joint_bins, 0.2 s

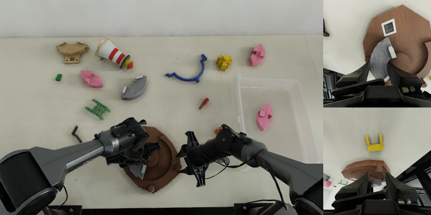R joints 33 89 -34 50 36 72, 168 -77 58, -6 49 -87, -99 -15 -2, 42. L joints -50 103 -59 0 56 -69, 182 78 51, -8 9 -99, 31 -95 -11, 45. Camera 9 -10 834, 42 -1 -91, -1 -100 0

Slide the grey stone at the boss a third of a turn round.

130 132 128 133 125 124 110 128 128 128 128 128 128 88
